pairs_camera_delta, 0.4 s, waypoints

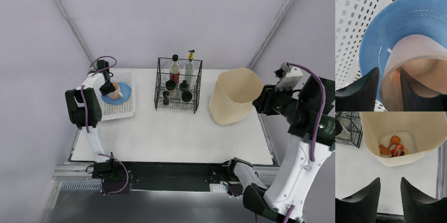R 351 -39 571, -6 -45 89, 100 -7 3, 28. L -383 -116 961, -37 12 92, 79 -49 38, 30. Camera 837, -1 -51 -86

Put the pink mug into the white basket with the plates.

R: position x=+0 y=+0 z=+0 rotation rx=+0.0 ry=-0.1 rz=+0.0 | L: position x=+0 y=-20 z=-31 rotation rx=+1.5 ry=+0.2 rz=+0.6 grip=-1
